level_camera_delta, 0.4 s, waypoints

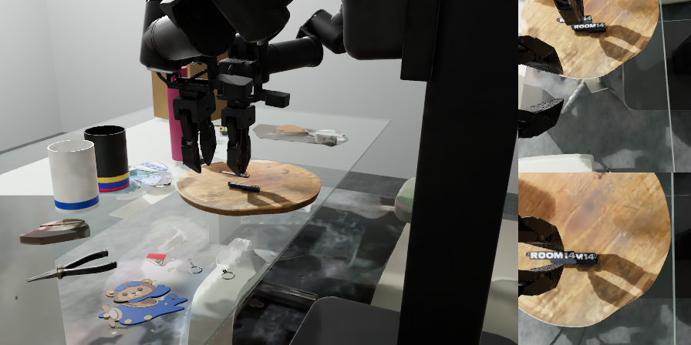R -47 414 1209, 1 100 0, -41 0 -91, 19. L -123 352 1057, 6 99 15, -40 16 -90, 39. Camera 481, 0 33 94, 100 -1 0

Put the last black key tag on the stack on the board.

R522515488500500500494 L500500500500500500501
